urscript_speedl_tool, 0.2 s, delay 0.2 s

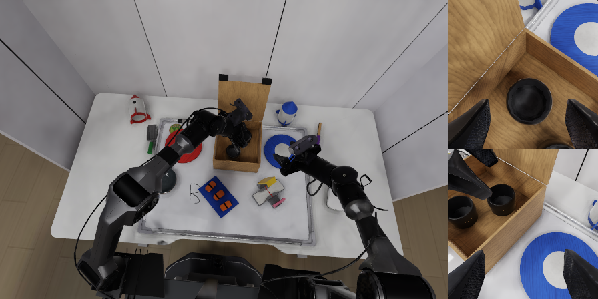R 206 710 308, -45 62 64, 82 0 58, 64. L 73 746 398, 49 81 32, 54 0 -84, 63. Camera 876, 1 92 40, 100 -1 0

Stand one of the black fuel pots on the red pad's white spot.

speedl(in_tool([0.000, 0.000, 0.000, 0.00, 0.00, 0.00]), a=5) # right
rq_move(95) # right
speedl(in_tool([-0.028, -0.005, 0.055, 0.00, -0.02, 0.00]), a=5) # left
rq_move(93) # left
